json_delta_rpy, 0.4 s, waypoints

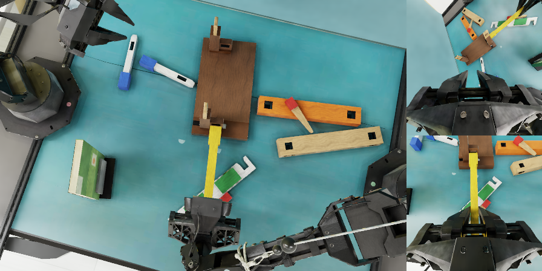R -148 -14 56, 66 9 -74, 15 -99 1, 19. L 119 222 282, 13 -68 -72, -84 31 -45, 24. Camera -206 -21 979, 23 6 -97, 26 -97 0

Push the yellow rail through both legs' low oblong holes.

{"right": {"position": {"x": 4.8, "y": 1.0, "z": 0.7}, "rotation": {"roll": 0.2, "pitch": 0.0, "yaw": 0.1}, "grip": 0.00}, "left": {"position": {"x": 0.0, "y": 0.0, "z": -0.1}, "rotation": {"roll": 0.0, "pitch": 0.0, "yaw": 0.1}, "grip": 0.39}}
